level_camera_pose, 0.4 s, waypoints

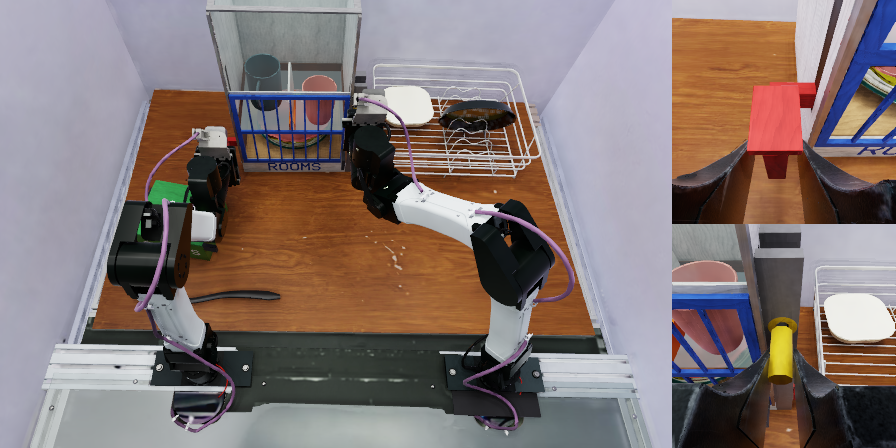R 81 699 650, -3 1 100, 100 -1 3, 15. L -229 839 642, -2 17 98, 100 0 2, 32. Camera 934, 4 87 48, 100 -5 0
R520675412497501600600499503015 L443710410498517598600500502032

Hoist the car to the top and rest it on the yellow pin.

R521675407498500600600501502000 L443710410498516599600500502032
